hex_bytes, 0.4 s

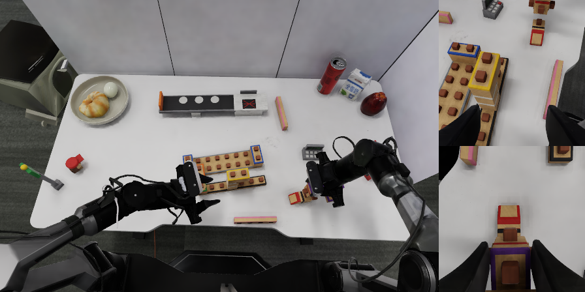R 252 735 211, -29 96 -4, -17 -1 99, 31. L -29 678 185, 73 64 24, 31 0 -95, 51. Camera 859, -1 91 42, 100 1 0

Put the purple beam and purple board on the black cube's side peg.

9B38149667FF8237D5FFF8008008008008008007AE
